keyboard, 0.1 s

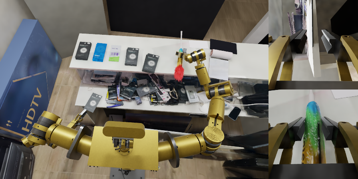R 433 1080 909, 15 70 70, 98 0 -21, 32. L -446 1464 500, 51 16 84, -8 99 -14, 33. Camera 1464, 2 89 45, 100 -2 0

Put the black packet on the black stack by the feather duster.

R> r4 s1 x32 L> d2 w5 x1
